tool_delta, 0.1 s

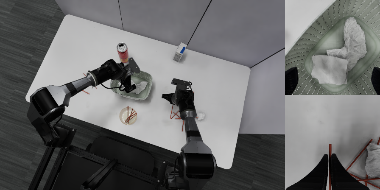R 161 862 166, 0 99 15, 98 3 -21, 2. L -78 837 267, 19 97 13, 48 2 -88, 99. Camera 945, 0 98 22, 100 0 0

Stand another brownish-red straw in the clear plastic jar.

R502499499501501500498 L500500500500500500501
